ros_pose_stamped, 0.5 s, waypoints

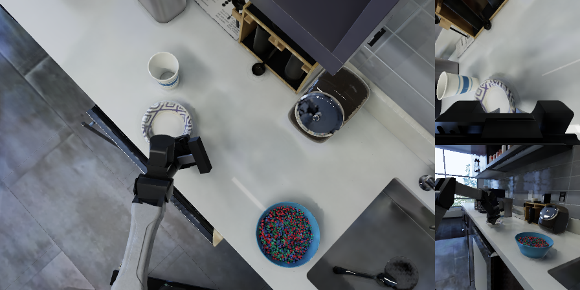R 543 27 217, 64 -16 -75, -72 -48 -51, 38. Camera 386 -134 1178, 19 4 -98, 19 -98 0
pose: {position: {x: 0.5425, y: 0.0269, z: 0.2166}, orientation: {x: -0.793, y: 0.497, z: -0.336, w: 0.109}}
gripper: {position: 0.0382}

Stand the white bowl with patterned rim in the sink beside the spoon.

pose: {position: {x: 0.5441, y: 0.0243, z: 0.1939}, orientation: {x: -0.809, y: 0.489, z: -0.310, w: 0.105}}
gripper: {position: 0.0383}
